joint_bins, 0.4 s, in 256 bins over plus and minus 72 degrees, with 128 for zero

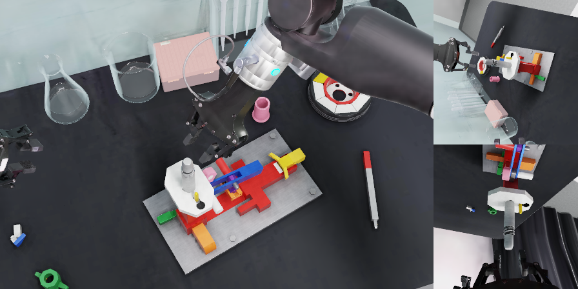R joints 108 18 -115 -57 -118 0 -76, 475 20 287, -22 56 -80, -89 -45 -6, 27. L joints -97 66 92 -76 -19 -49 -58, 496 254 318, 25 -71 -66, -44 53 -73, 28. Camera 93 86 1089, 42 -10 -90, -23 -97 0

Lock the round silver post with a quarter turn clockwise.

129 125 118 118 133 112 145 97 128 128 128 128 128 128 128 101
